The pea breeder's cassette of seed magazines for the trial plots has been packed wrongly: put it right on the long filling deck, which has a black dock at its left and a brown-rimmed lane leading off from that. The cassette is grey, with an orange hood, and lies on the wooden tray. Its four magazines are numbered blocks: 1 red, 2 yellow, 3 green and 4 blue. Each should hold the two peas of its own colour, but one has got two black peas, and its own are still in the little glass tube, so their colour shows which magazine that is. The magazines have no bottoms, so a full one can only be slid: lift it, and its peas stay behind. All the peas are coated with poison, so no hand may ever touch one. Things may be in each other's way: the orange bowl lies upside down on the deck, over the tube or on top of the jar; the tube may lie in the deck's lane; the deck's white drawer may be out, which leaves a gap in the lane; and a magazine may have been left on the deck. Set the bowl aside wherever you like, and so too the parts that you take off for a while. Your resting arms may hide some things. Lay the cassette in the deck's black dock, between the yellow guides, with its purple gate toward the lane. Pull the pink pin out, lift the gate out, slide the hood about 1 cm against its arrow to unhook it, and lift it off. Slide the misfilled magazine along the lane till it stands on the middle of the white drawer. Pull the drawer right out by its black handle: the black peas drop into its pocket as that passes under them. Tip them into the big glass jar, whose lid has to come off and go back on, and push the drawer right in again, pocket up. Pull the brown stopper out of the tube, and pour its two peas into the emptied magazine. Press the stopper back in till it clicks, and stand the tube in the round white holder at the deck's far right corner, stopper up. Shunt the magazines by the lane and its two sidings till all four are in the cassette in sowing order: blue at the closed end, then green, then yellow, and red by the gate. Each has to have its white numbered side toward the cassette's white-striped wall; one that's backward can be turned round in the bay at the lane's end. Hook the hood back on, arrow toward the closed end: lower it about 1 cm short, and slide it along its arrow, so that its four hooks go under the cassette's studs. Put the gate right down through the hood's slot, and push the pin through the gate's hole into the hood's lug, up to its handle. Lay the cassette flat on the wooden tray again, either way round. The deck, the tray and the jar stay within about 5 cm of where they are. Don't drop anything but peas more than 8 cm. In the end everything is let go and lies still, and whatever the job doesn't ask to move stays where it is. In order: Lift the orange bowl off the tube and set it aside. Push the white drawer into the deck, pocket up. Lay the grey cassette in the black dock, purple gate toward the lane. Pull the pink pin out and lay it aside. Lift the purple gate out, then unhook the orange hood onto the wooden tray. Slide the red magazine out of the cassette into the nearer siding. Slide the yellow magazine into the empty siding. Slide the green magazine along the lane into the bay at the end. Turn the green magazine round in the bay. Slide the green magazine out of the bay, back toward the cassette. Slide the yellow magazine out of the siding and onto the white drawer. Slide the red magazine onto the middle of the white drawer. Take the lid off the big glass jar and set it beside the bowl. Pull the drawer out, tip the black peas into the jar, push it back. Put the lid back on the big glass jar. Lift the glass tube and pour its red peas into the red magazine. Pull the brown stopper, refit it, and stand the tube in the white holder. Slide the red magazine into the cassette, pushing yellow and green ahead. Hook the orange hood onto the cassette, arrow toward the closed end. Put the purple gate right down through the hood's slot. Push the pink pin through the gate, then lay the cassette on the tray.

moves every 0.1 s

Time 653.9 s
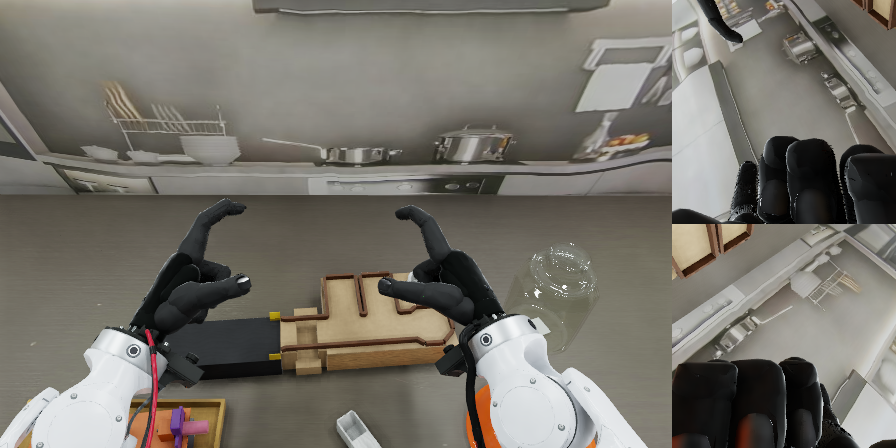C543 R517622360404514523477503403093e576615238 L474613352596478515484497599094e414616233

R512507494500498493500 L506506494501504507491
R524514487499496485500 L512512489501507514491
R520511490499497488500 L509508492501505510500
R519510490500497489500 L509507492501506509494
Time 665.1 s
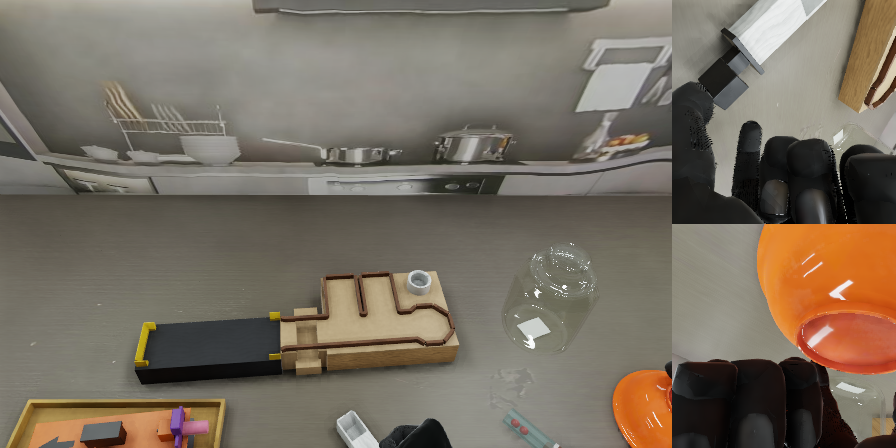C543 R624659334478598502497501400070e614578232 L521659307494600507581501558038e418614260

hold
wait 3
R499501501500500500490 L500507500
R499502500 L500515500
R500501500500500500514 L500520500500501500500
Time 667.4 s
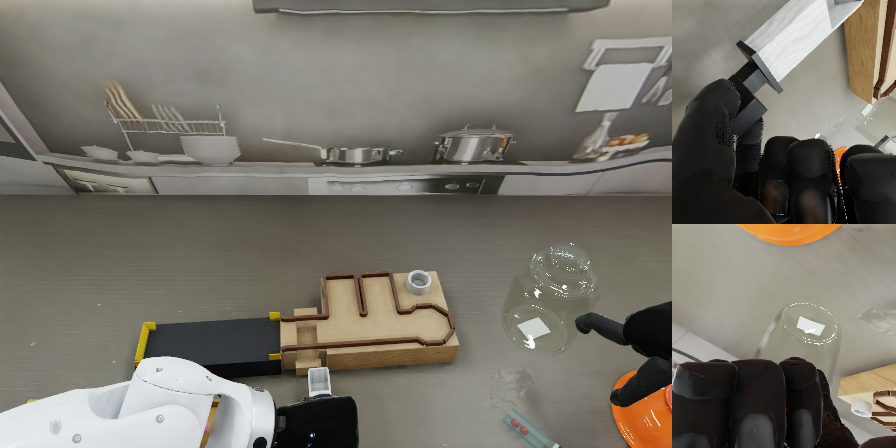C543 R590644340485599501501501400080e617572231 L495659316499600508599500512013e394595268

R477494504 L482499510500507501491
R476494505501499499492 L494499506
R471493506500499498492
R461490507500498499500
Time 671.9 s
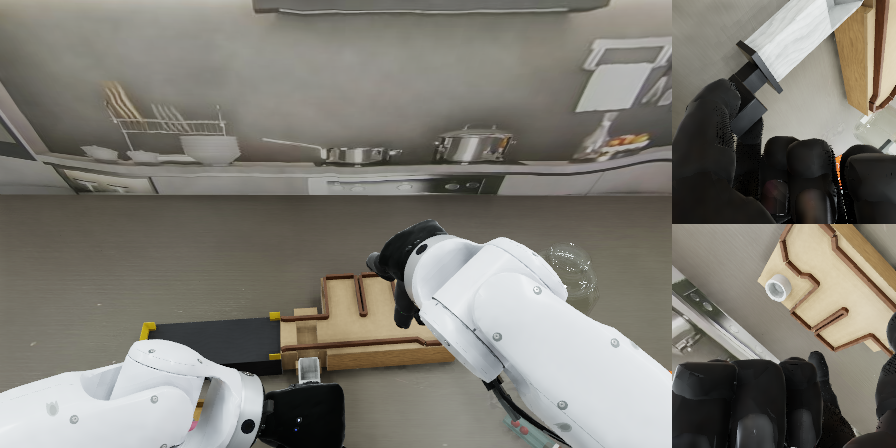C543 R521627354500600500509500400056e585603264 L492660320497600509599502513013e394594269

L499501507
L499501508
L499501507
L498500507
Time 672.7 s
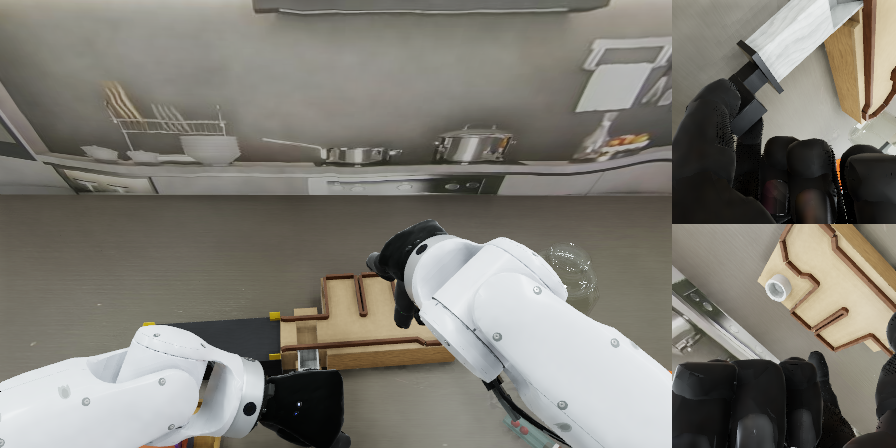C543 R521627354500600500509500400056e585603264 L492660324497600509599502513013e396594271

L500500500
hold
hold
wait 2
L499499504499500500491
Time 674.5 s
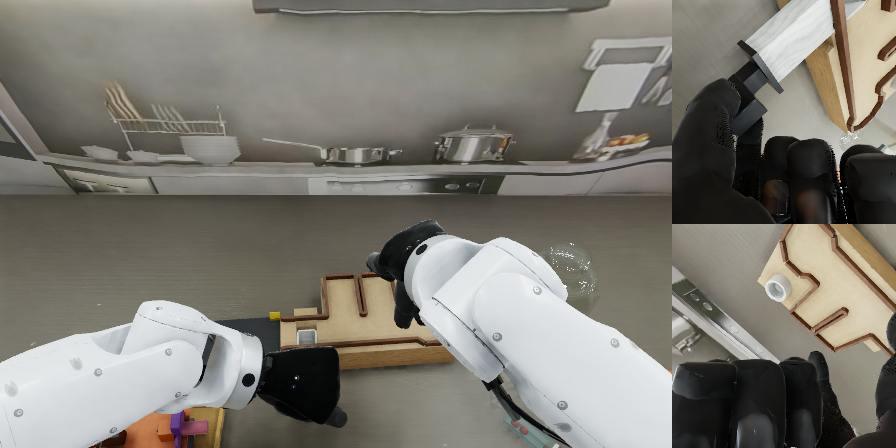C543 R521627354500600500509500400056e585603264 L491660332498600508599501513013e398594274

L500500506
L500499507
L499499507
L499499507
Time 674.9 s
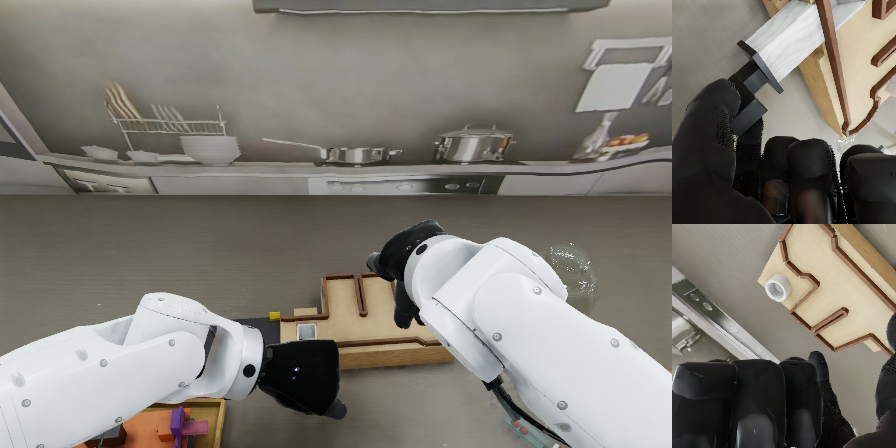C543 R521627354500600500509500400056e585603264 L491660334498600508599501513013e399594275

L499500507
L499500507
L500500506
L500499506
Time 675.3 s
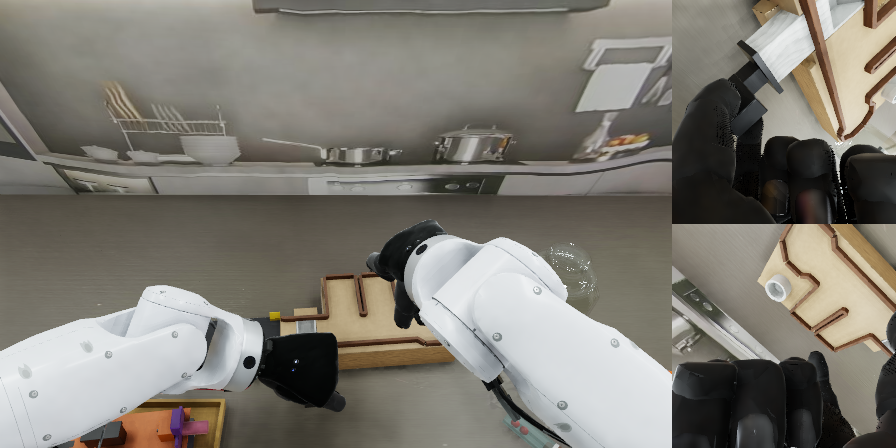C543 R521627354500600500509500400056e585603264 L491660337498600508599501513013e400593277

L499499507
L499500506
L499500507
L500500507
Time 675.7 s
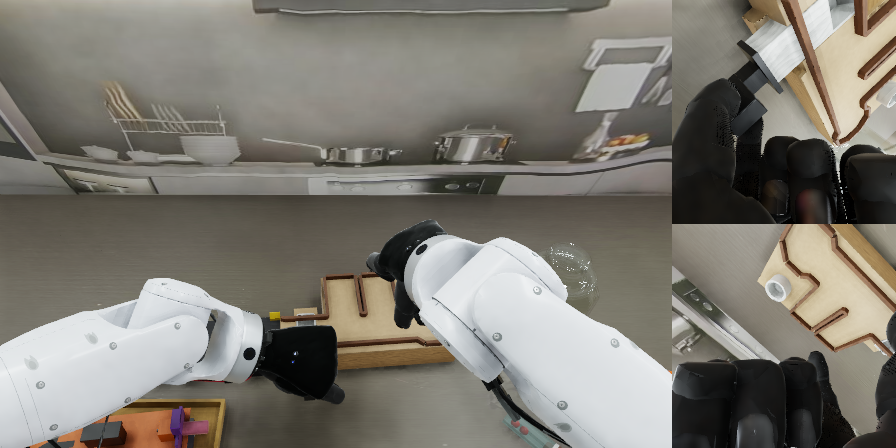C543 R521627354500600500509500400056e585603264 L491660340498600508599501513013e401593278

L500500506
L500500506
L499500506
L499500505
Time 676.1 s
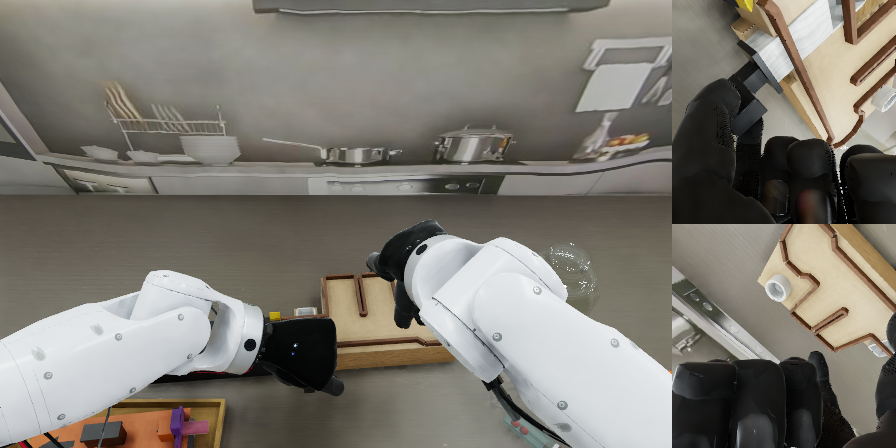C543 R521627354500600500509500400056e585603264 L490660342498600508599501514013e402593279

L499500506
L499500507
L500500506
L500501506
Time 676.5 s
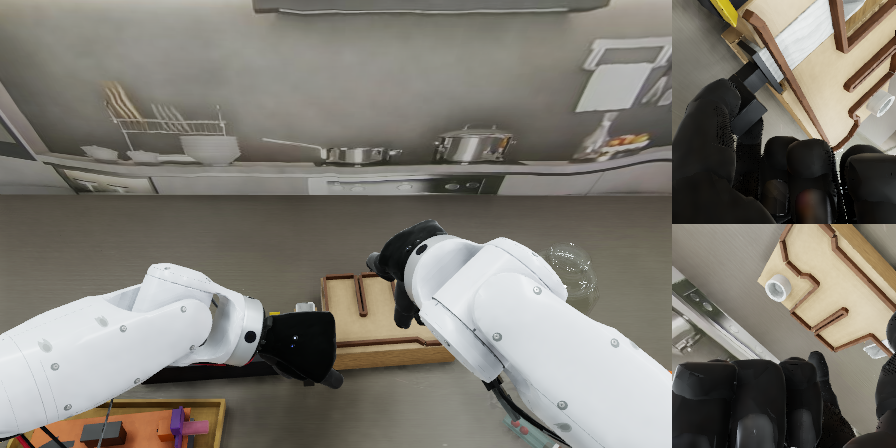C543 R521627354500600500509500400056e585603264 L490660345498600508599501514013e404593281

L499501506
L499500505
L499500503
L500500500
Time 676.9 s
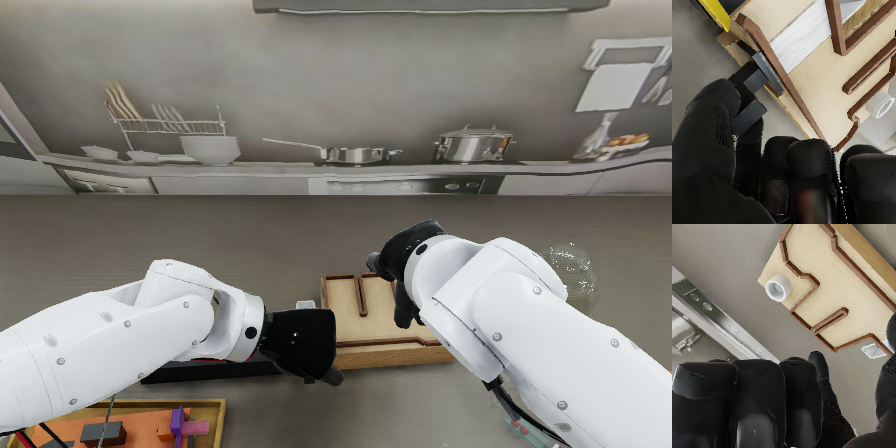C543 R521627354500600500509500400056e585603264 L490660346498600507599501513013e404593282

hold
hold
hold
hold
L500500500500500500521
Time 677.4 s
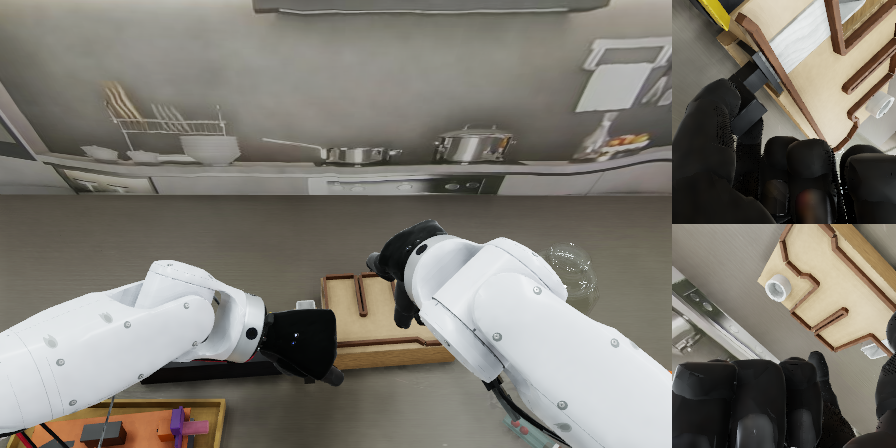C543 R521627354500600500509500400056e585603264 L490660346498600508599501513014e404593281

L500500500499500500521
L500500500499500500512
hold
hold
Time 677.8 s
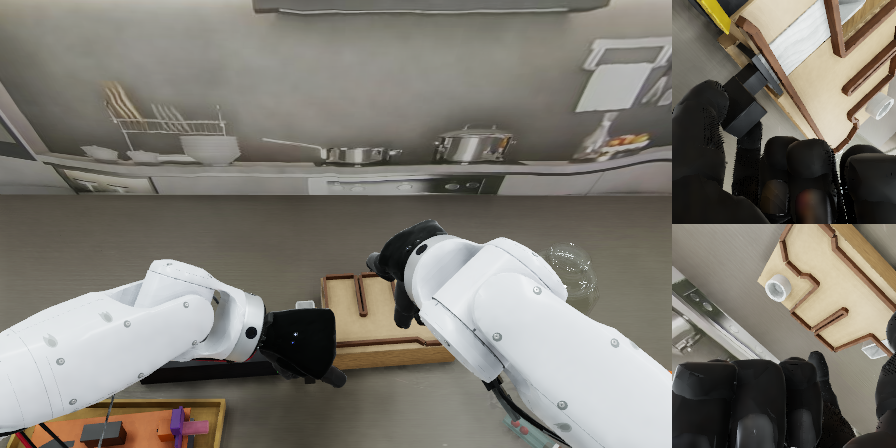C543 R521627354500600500509500400056e585603264 L490660346498600507599501513026e404592281

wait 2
L495481498500497500500
L489461497500493499500
L481465495501488499500
L476480490500484500500
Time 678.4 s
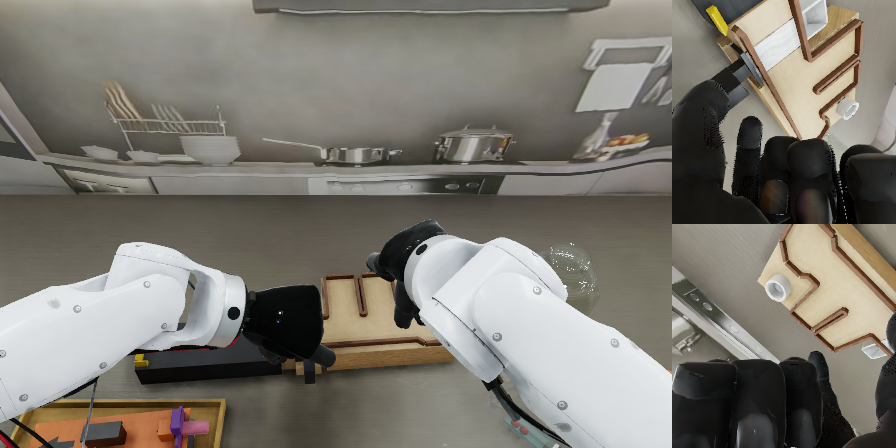C543 R521627354500600500509500400056e585603264 L484648345497600507596501527026e397590276

L474491487499482500500
L474492488499482499500
L474495487499482499500
L473497488499482499500
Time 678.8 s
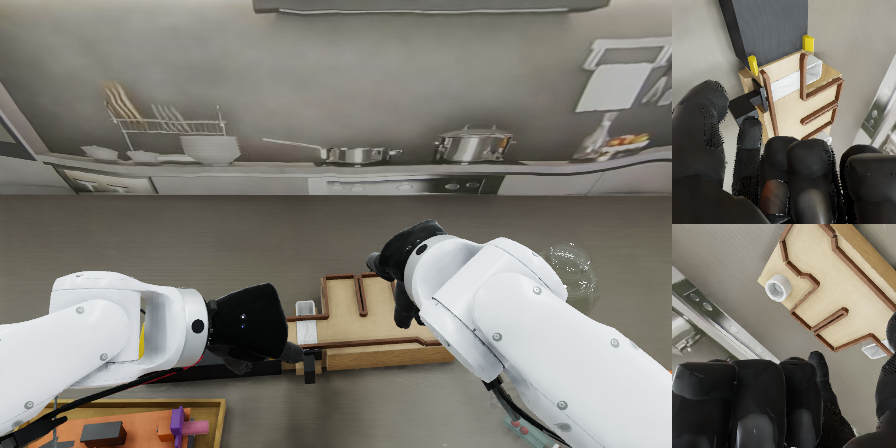C543 R521627354500600500509500400056e585603264 L474645341497600505585500552026e388589265

L474500487499483499500
L473501488499482500500
L474502487499482500505
L474502487499483499505
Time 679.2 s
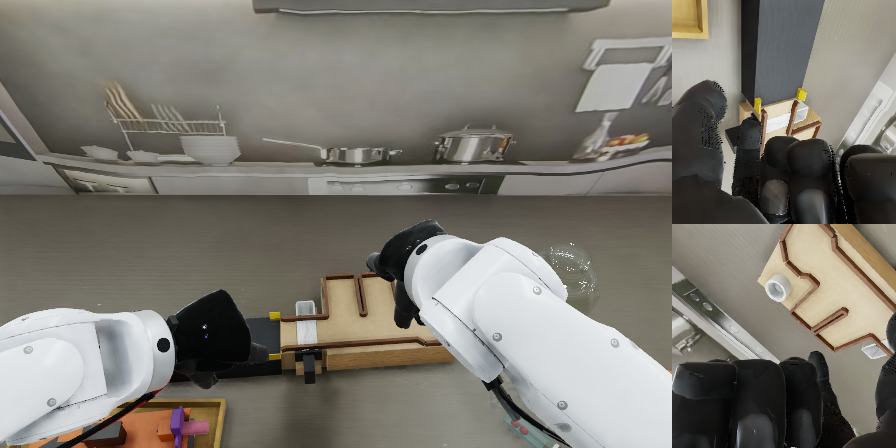C543 R521627354500600500509500400056e585603264 L462645337497600503568500573029e381586256

L474502487499483499500
L473502488499482500500
L474502487499482499500
L474502487499482499500
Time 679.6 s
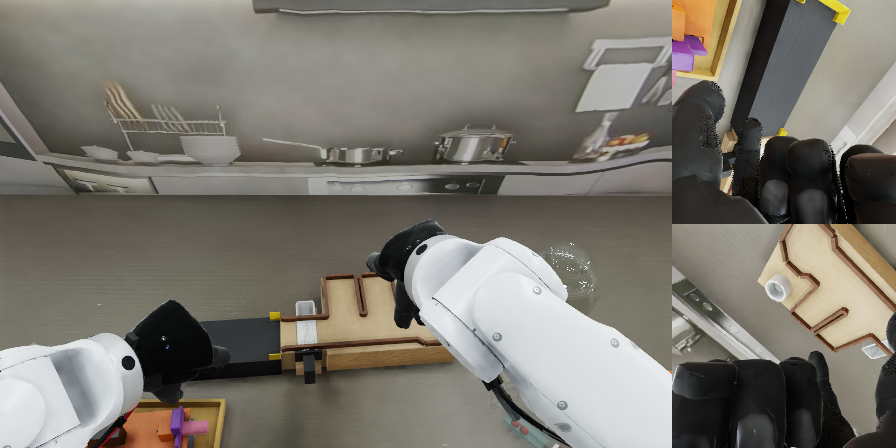C543 R521627354500600500509500400056e585603264 L453645334498600502549499587030e378582250

L474503487499482500505
L474504487499482499505
L474507487499482499500
L474509488499482500500
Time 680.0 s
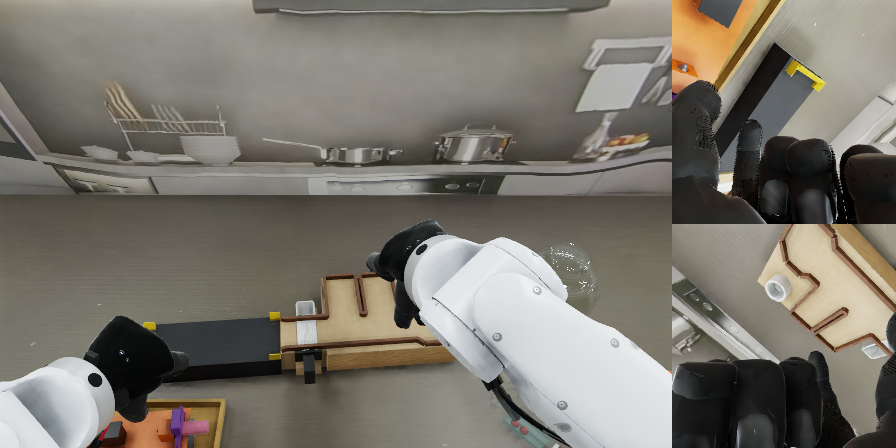C543 R521627354500600500509500400056e585603264 L440646329499600501520499598033e375578245

L477510489499484499500
L480509490499487499500
L483509491499489500500
L487508493499491500500
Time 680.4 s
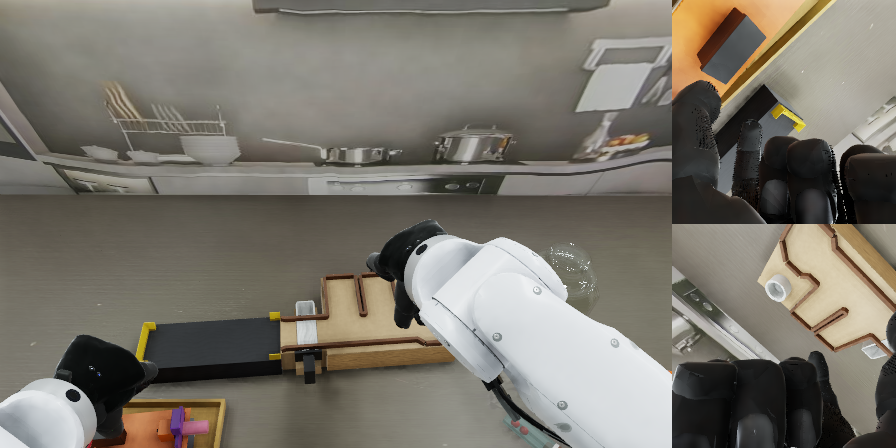C543 R521627354500600500509500400056e585603264 L432649326500600501501499600033e374578242

L490507494499493500500
L492505496499494500500
L493505496500495500500
L493504497500496500500
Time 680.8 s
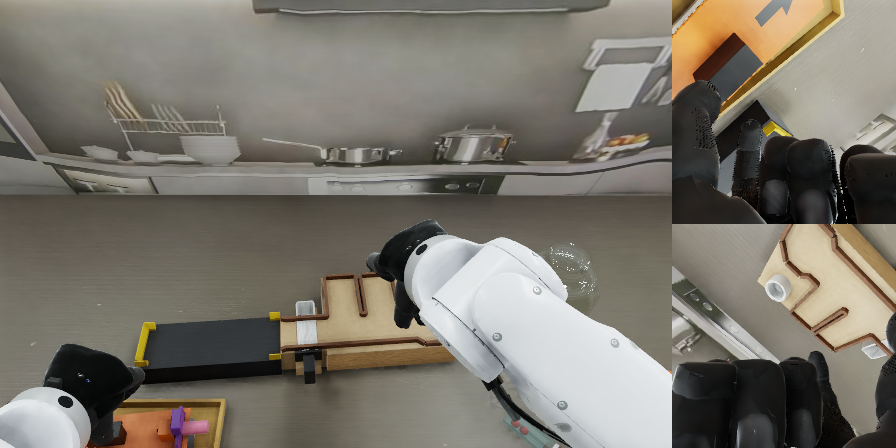C543 R521627354500600500509500400056e585603264 L429651325500600500493500600033e374578242

L493505496500496500500
L493504497500495500500
L495504497499496500500
L498503498
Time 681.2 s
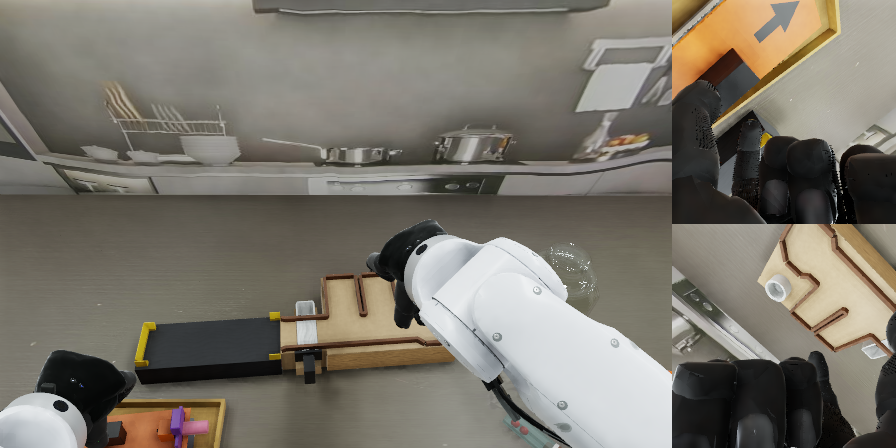C543 R521627354500600500509500400056e585603264 L427652324500600500488500599033e374578241

L499501499
hold
hold
L499501498
L499501498
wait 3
R492503502499494502494 L501508499
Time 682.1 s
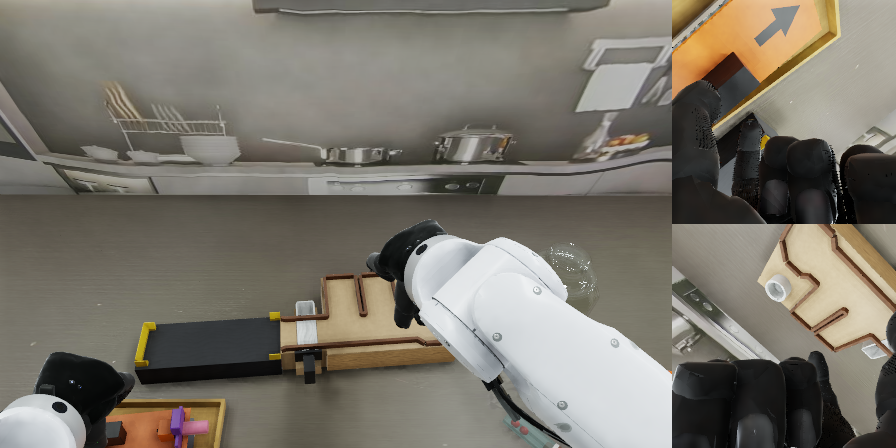C543 R520627354500600500511500401054e585603264 L427653324500600500488500599033e375579241

R483506503499488505494 L502515498
R481507505499486506495 L502520497
R482507505498486505500 L501520498
R482507506498486505500 L500513499500500500464
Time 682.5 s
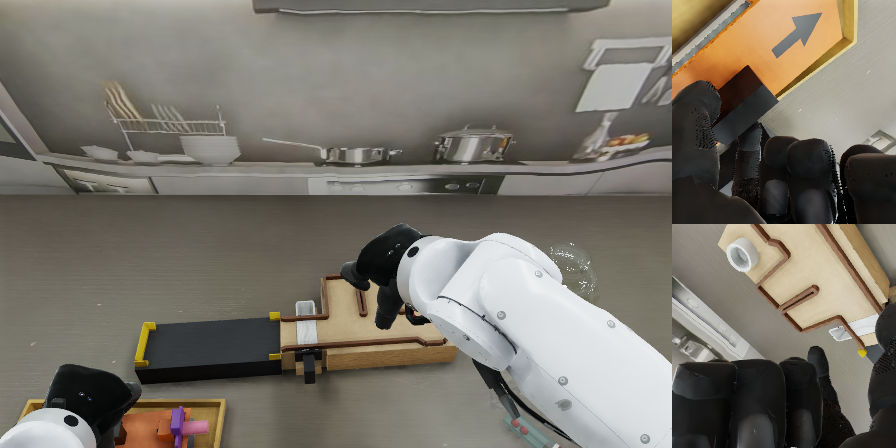C543 R513630354493600497528499404046e585603265 L427659324500600500487500599033e376582241

R480506506499486505500 L500505498500500500464
R480508506499486505500 L499497499500500500491
R480508505498485506500 L499493499499501500491
R490505504498492503500 L500482501500501500491
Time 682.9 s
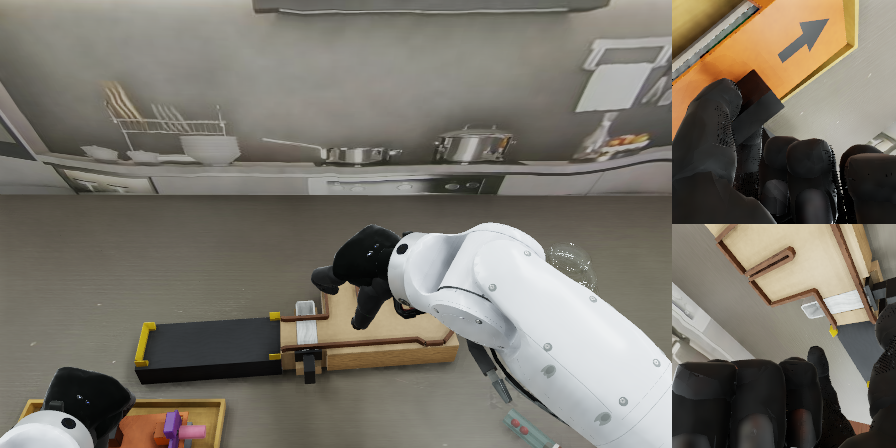C543 R504633356485599492549500413046e583602269 L427658323501600499488501599013e376581240

R499501503 L501473504
L507467512e499496503
L510465518e502503506
L512467519
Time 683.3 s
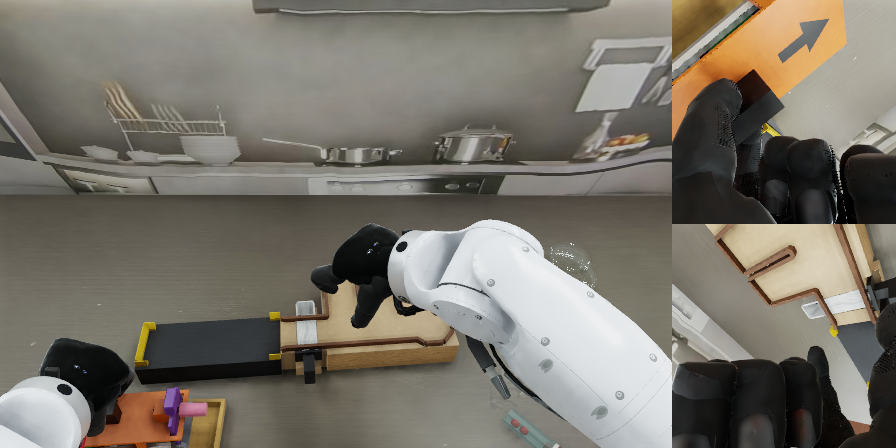C543 R504634357485599491549500413046e583602269 L429647326500600498488502599013e375580242

L515472523
L519477527
L518480527
L518488528
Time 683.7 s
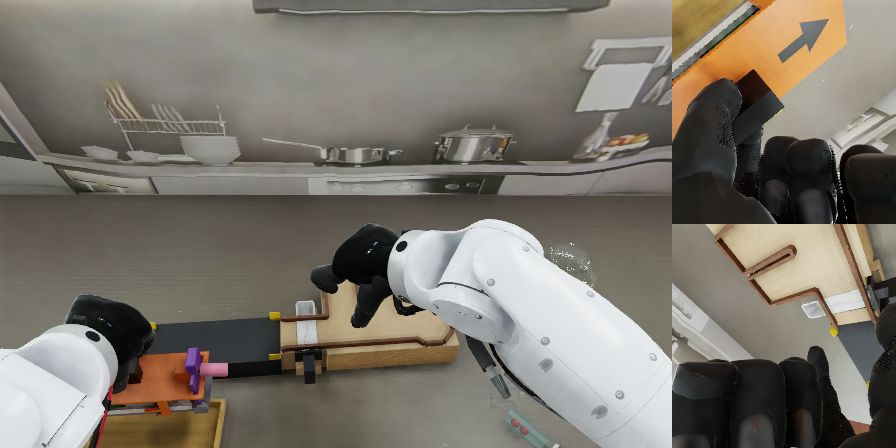C543 R504633357485599491549500413046e583602269 L436640335500600499488501599013e380587248

L521494531501501500491
L521496529
L520498530
L520501530
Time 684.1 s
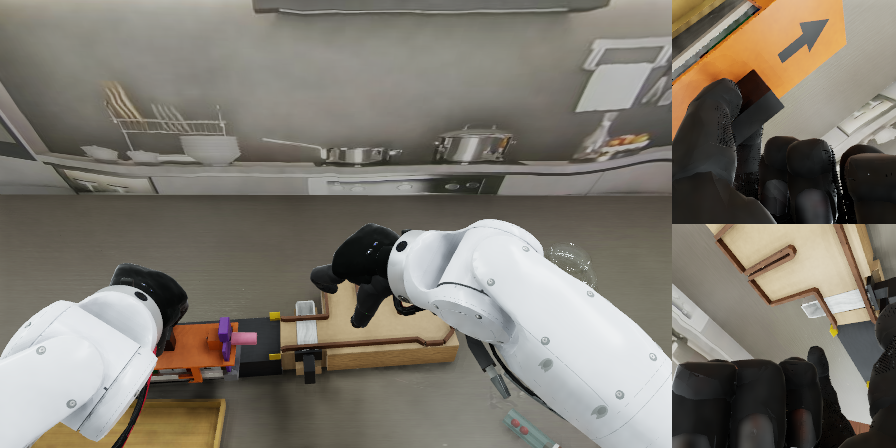C543 R504633357485599491550500413046e583602269 L444640347500600499489501599013e388595257

L519502527501501500491
L511500517
L508502514
L508504514
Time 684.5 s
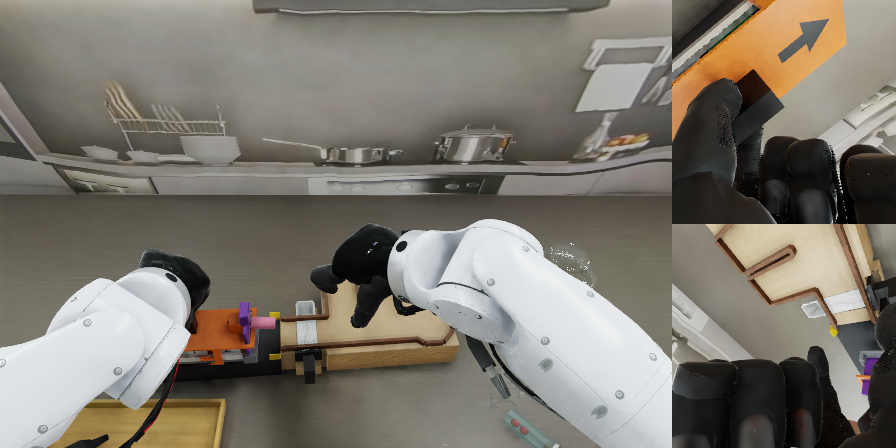C543 R504633357485599491550500413046e583602269 L448641353501600499489501599013e394598263

L509505513
L507503511
L506502509
L505501508
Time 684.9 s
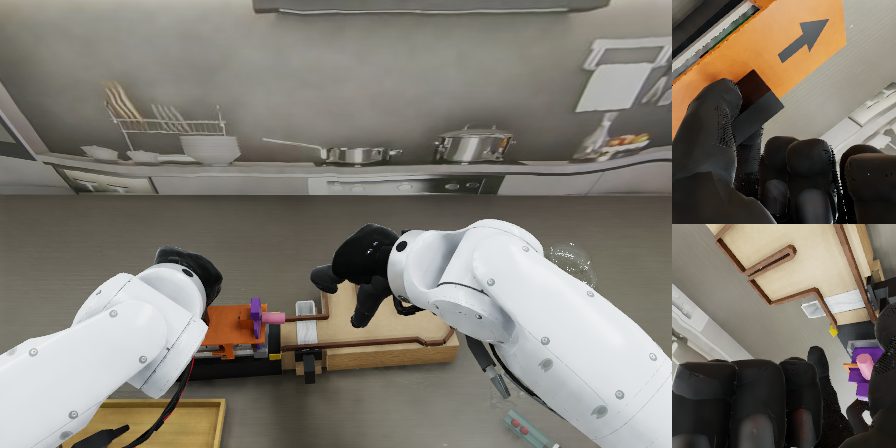C543 R504633357485599491550500413046e583602269 L451644357501600499489501599013e398600265

L505501508
L505501508
L505501507
L504500506
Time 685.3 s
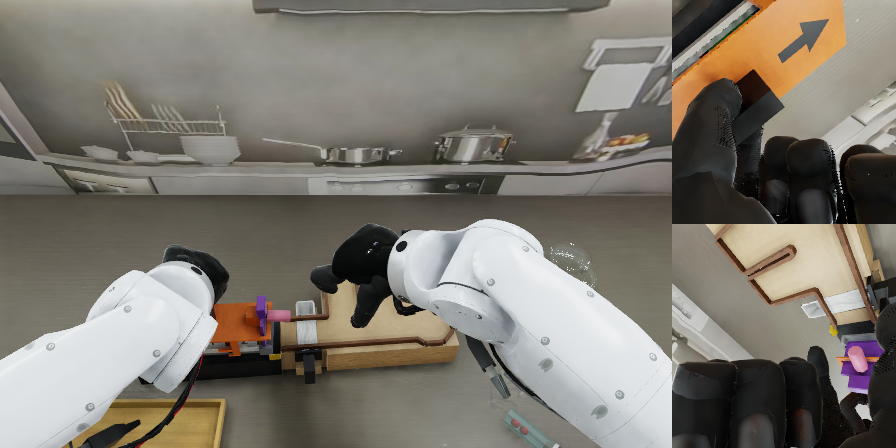C543 R504633357485599491550500413046e583602269 L453645359501600499489501599013e400601267

L502498504
L501497503
L501497503
L501497503
L501497502
L501498502
L501498502
L501498502
L501498502
L501498502
L501498501
hold
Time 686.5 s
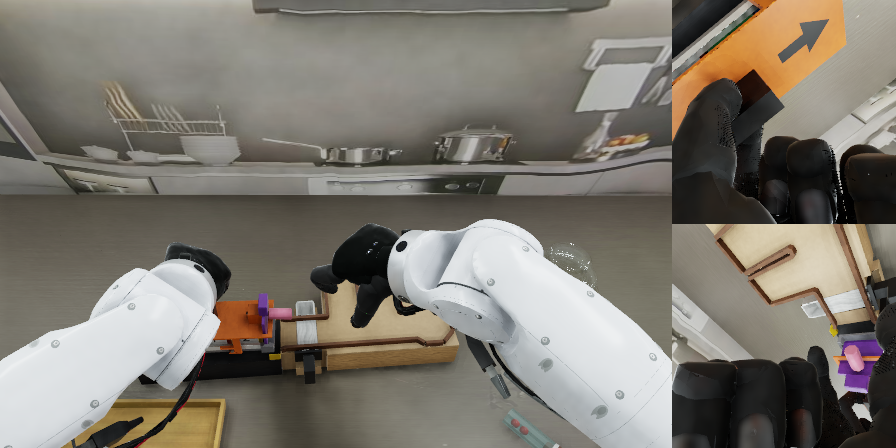C543 R504633357485599491550500413046e583602269 L453645360500600500490500599013e401601267

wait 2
L501502501501499499491
L502505502501497499491
L501506501500497500491
L500505499
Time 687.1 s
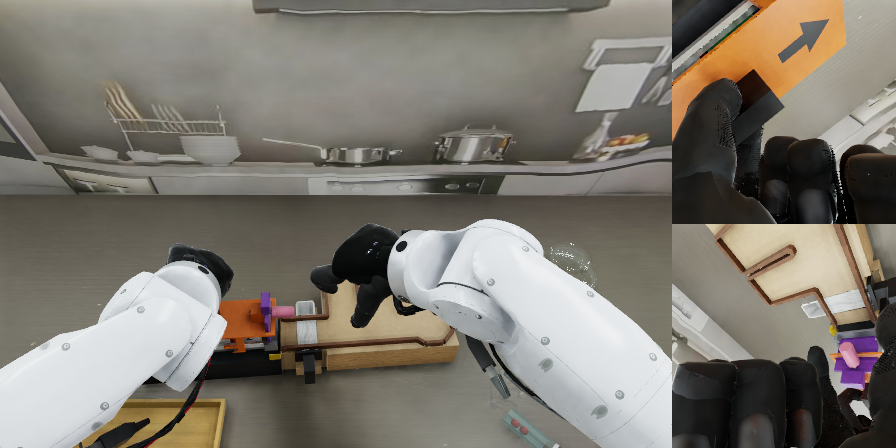C543 R504633357485599491550500413046e583602269 L454646360501600501487499599013e402602268

L499504499
L500505499
L500506499
L500505499
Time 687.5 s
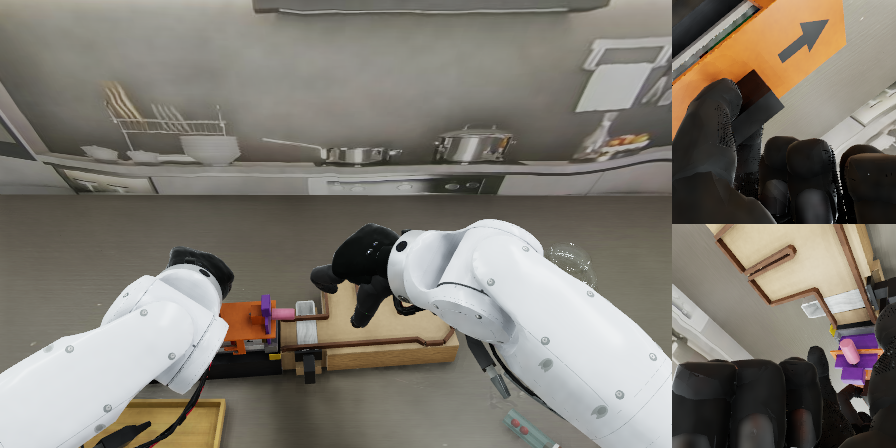C543 R504633357485599491550500413046e583602269 L454647360501600501487499599013e402602267

L500505499
L501505499
L501505499
L500506500
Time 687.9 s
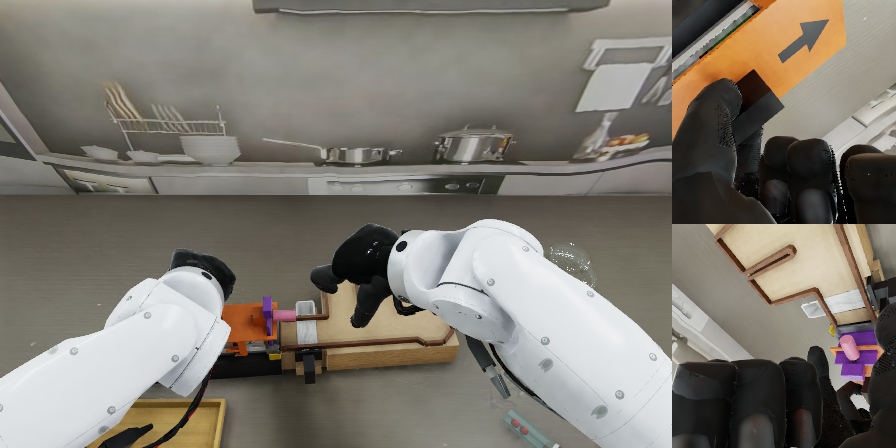C543 R504633357485599491550500413046e583602269 L454648361501600501487499599013e403602267

L500507500
L499507499
L500507499
L500505499
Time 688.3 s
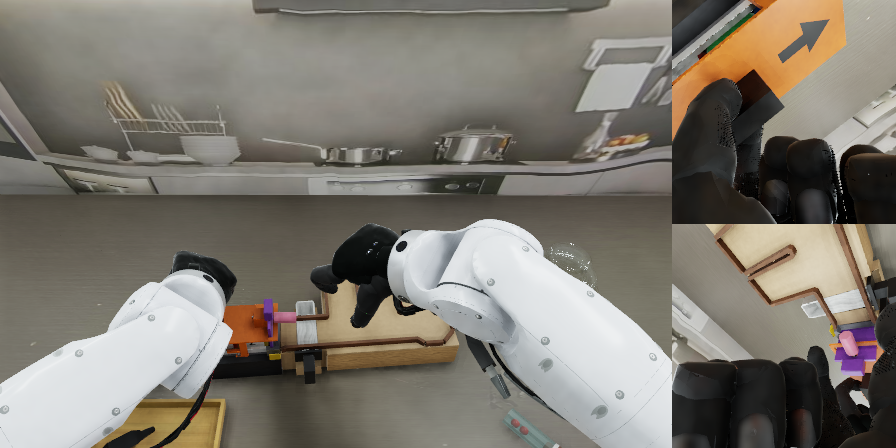C543 R504633357485599491550500413046e583602269 L454650361501600502487498599013e403603267

L499504498
L499504498
L499504498
L499504498
L500500500
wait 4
R490504502500506502495
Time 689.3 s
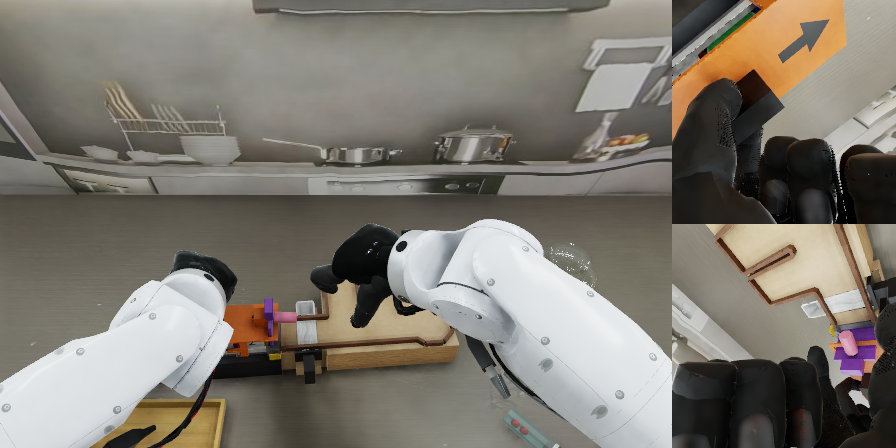C543 R504633357485599492548500412044e581603269 L454650361501600501487499599013e403603268

R481508505500513503495
R476512503499515504500
R476512503498515504500
R477513504498515504500
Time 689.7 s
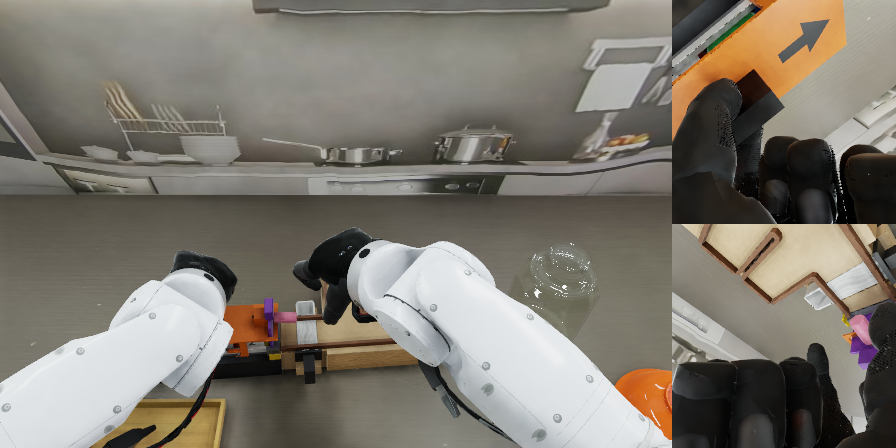C543 R495637360478598496527502404041e572607269 L454650361501600501487499599013e403603268

R476512504498515505500
R478512503498513504500
R481510502499511503500
R486509502499510502500
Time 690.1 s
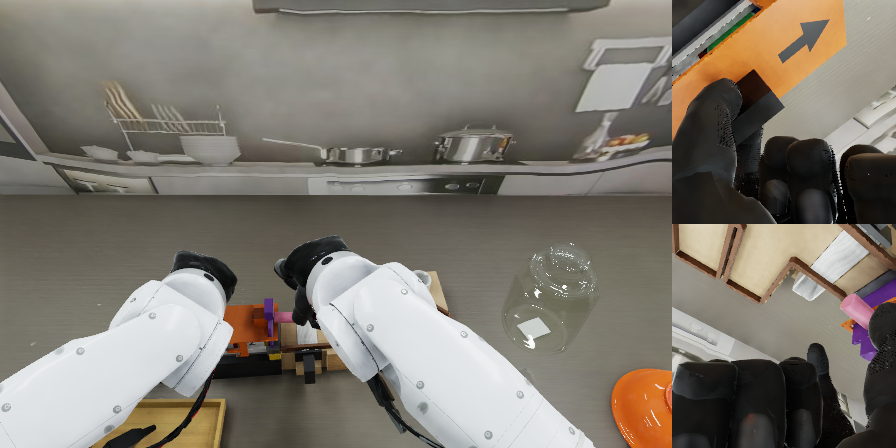C543 R487640362473596499509502400041e562610269 L454650361501600501487499599013e403603268

R492506500499505501500
R494505500499504501495
R495505502499505501495
R492505501499505501500
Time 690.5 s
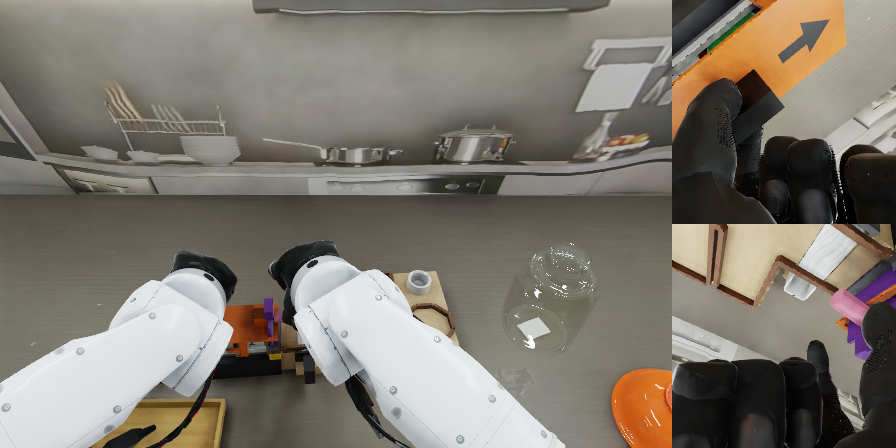C543 R484642362471596500502501400035e557611269 L454650361501600501487499599013e403603268

R493505502500505501500
R494504501500505501500
R494504501500505501500
R495504501499503501500
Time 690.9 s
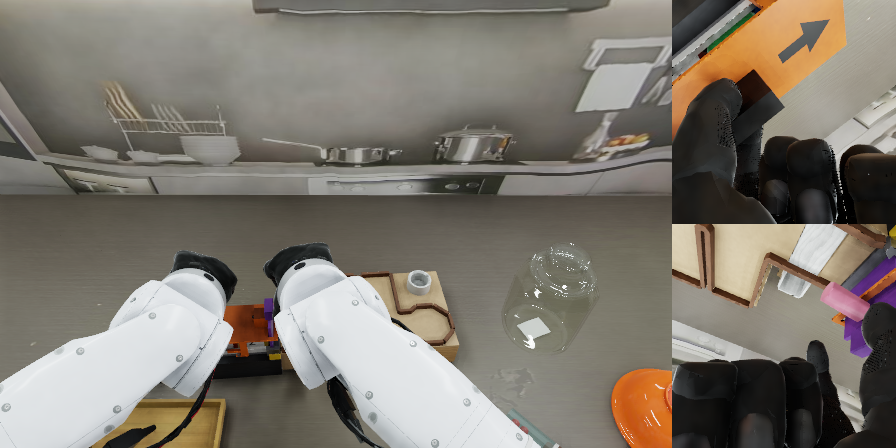C543 R481643363470595502496501400035e554612269 L454650361501600501487499599013e403603268

R498503500
hold
hold
hold
R501506500
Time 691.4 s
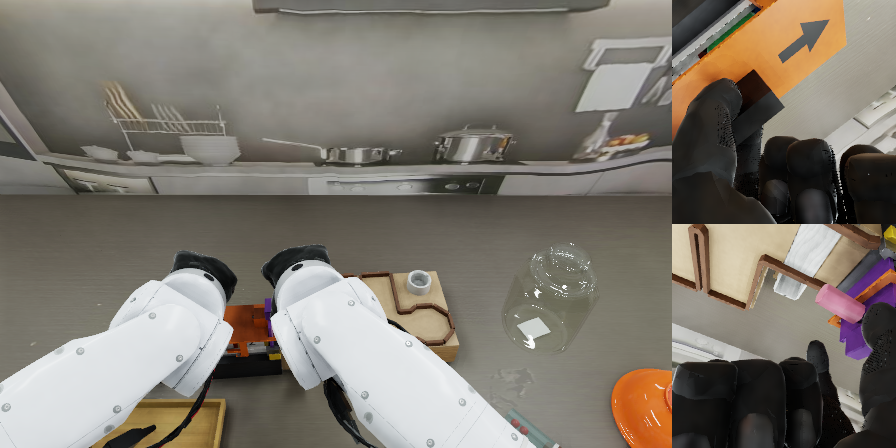C543 R481644363469595501495500400035e553612269 L454650361501600501487499599013e403603268

R501511500
R501513500
R500511499
R500509499
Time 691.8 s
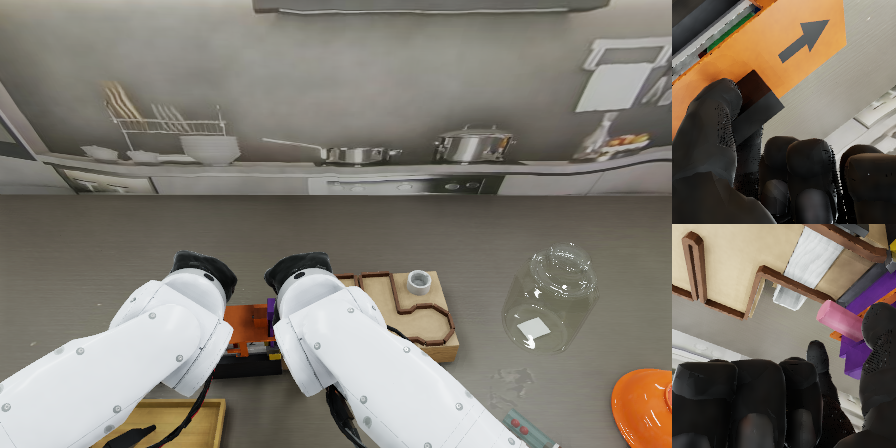C543 R481647363469595502495500400035e553612269 L454650361501600501487499599013e403603268

R499508499
R500509499
R499508499
R500505499500500500467
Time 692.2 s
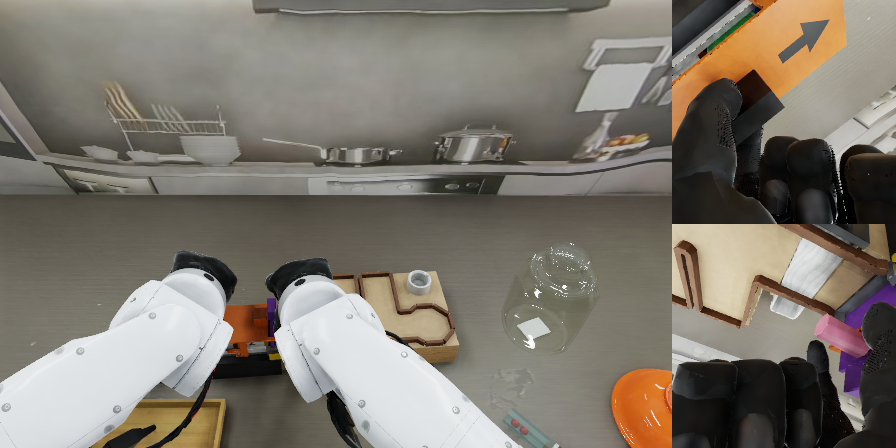C543 R481650363469595501495500400024e552612268 L454650361501600501487499599013e403603268

R499502499500500500467
R500501499500500500492
R500501499500500500492
R500501499500500500492
R500501499500500507492
